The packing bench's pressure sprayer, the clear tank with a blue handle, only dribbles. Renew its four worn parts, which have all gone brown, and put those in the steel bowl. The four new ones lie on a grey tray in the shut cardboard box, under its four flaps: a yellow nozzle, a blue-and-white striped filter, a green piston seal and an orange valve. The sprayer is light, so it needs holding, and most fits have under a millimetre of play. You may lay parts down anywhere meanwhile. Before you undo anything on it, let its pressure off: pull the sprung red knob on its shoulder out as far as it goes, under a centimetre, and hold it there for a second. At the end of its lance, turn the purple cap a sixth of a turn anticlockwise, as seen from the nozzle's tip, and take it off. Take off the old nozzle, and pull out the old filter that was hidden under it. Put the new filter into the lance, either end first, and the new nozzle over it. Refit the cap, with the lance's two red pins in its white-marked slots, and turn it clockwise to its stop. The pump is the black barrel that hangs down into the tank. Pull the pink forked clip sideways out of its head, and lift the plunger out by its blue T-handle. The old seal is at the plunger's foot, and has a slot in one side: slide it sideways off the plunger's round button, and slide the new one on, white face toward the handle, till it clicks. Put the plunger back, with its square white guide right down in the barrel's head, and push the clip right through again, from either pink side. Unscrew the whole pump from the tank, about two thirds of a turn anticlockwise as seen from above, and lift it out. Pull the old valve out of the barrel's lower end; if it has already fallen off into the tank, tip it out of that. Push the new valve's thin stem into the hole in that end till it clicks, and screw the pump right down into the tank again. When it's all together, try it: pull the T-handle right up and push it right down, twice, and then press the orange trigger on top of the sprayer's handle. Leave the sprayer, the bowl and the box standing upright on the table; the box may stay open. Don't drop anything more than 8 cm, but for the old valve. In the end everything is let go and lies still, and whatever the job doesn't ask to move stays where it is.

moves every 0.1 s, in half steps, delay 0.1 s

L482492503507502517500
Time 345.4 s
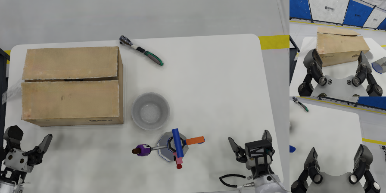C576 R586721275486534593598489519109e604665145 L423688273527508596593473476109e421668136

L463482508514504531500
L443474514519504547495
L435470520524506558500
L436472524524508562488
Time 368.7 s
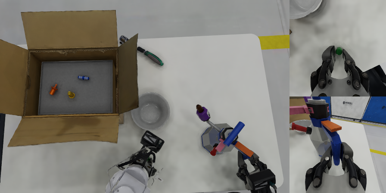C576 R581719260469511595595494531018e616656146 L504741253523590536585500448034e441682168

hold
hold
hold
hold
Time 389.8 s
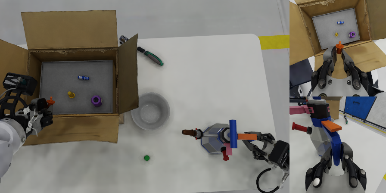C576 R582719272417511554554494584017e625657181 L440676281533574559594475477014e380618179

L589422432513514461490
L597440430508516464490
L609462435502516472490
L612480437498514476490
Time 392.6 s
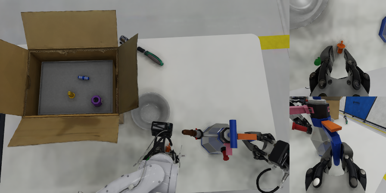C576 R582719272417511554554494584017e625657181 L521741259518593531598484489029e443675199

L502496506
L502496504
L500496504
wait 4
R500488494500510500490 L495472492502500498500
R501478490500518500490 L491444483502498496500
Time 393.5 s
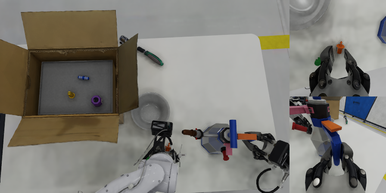C576 R582719272419512557556494582017e626656178 L520739259519593531598484489029e441676198

R499480480500522502490 L500434504515492481500
R497482478502524504490 L510438525526486466500e492534407
R496486478502526504490 L508432525533482454500e503542366
R493488480502528504490 L508420525536478446500
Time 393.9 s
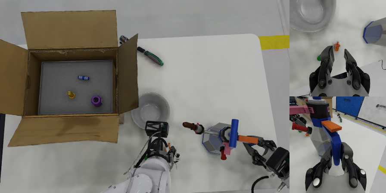C576 R583718267432514572572493569017e627653167 L523723264537576553592461492029e438679183

R491494483502522506490 L505396520542480447500
R491498487502516506490 L501384514544484449500
R496502498504508504490 L511378511545488455500
R498506502 L515380513547490461500e523498431
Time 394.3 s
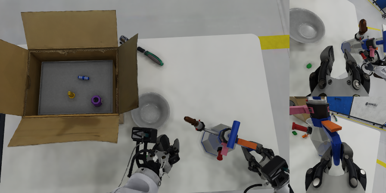C576 R582719265438512578578494563017e626653161 L525698268551538577574435483029e440682165

R498504504 L529418518538494474500e534502466
L532454526529494486500
L523486518514496495500
L512500503
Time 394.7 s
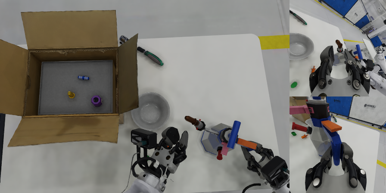C576 R582719266438511578578494562017e625654162 L529689272551519584569432474029e443682160

L502504498
hold
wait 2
L501508510493500480500
L503514522485500459500
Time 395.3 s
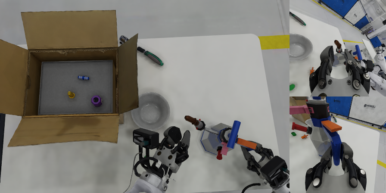C576 R582719266438510578578494562017e625655162 L530688272553517583564428474029e445682160

L500520532483498459500
L502518534486496465500
L512514537491498481495
L519510541496500494495
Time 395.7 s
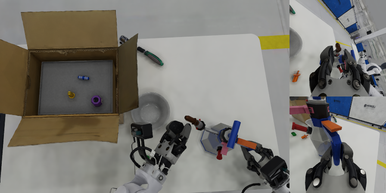C576 R582719266438510578578494562017e625655162 L532692279556512582545412483027e451683162

L514502527500500498495
L503502508500500500495
L500502500500500500495
L500500500500500500495
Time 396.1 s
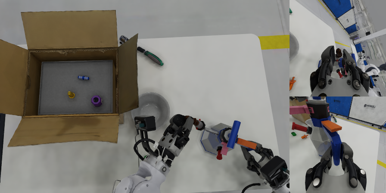C576 R582719266438510578578494562017e625655162 L534692282556512582544412483022e453683165

L500500500500500500495
L498500500500500500495
L500500500500500500495
L500500500500500500495
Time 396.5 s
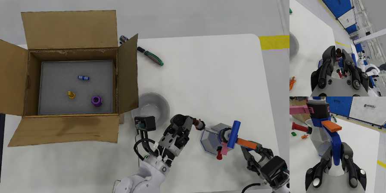C576 R582719266438510578578494562017e625655162 L534692282556512582544412483016e453683165

L500498500500500500495
L500498500500500500495
L500500500500500500495
L500500500500500500509
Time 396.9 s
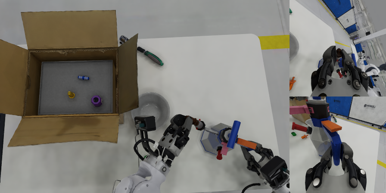C576 R582719266438510578578494562017e625655162 L534692282556512582544412483015e453683165

L498494500505500514500
L496490500510500527500
L494482502512500527500
L492478503510500523500
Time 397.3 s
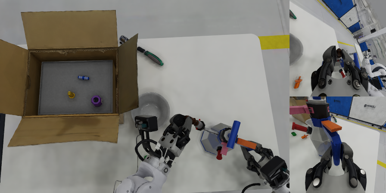C576 R582719266438510578578494562017e625655162 L533691282554516583557420479015e451683166

L486470505505500512500
L477464508
L483476507
L492490503
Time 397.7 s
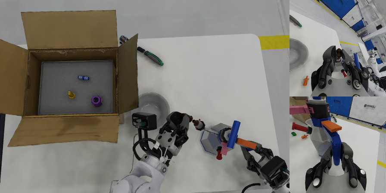C576 R582719266438510578578494562017e625655162 L529686283553517583561424477015e448683167

hold
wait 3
L479510489497494518507
L457520479495488538500
L447538478500486554500
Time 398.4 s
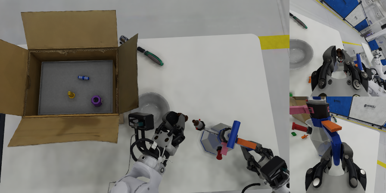C576 R582719266438510578578494562017e625655162 L524688282545526585572433482015e446683168

L447556484502486564500
L456586501505490569500
L467604516509494571500
L469622520499500574500e518500537
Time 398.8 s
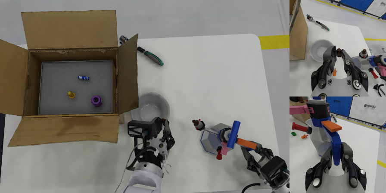C576 R582719266438510578578494562017e625655162 L513704282521538590596475488015e442682173

L473618518491504574500e527500538
L475590514486504557500
L477568510483506547500
L488546531490504525500
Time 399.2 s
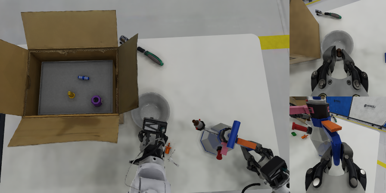C576 R582719266438510578578494562017e625655162 L507724284504552585597517485015e445682181

L500538552497502510500e541498523
L500524536498500502514e534500506
L495512512498498500512
L498504500500500500508
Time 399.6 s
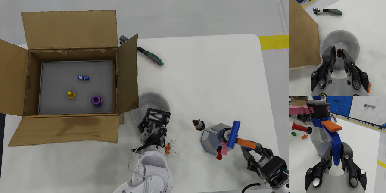C576 R582719266438510578578494562017e625655162 L507728291503553585596521483025e449681185

hold
hold
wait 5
L500482472500500498500
L502464442502498494500
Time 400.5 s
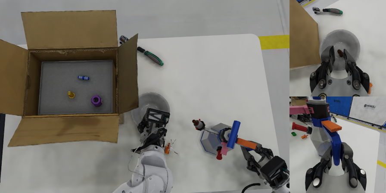C576 R582719266438510578578494562017e625655162 L507726287503553585597520484025e447682178

L522442409514498469500
L540428390524500445500e486506357
L547428397524504436500e496496351
L546430419525506434500
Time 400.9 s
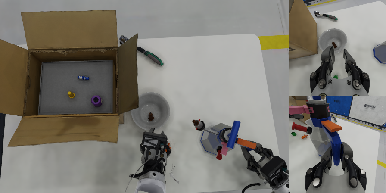C576 R582719266438510578578494562017e625655162 L515714270519538591598491483025e444682164

L551430457524512436500
L562438478520520437500
L557438514504522444500
L552442534487522453500
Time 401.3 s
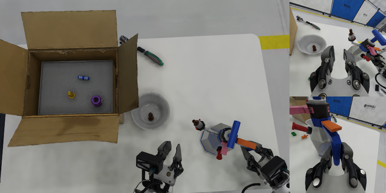C576 R582719266438510578578494562017e625655162 L529700265545514588579448468025e446681154

L533436544476514466500
L517444539469508480500
L504462522483502491500
L499478512
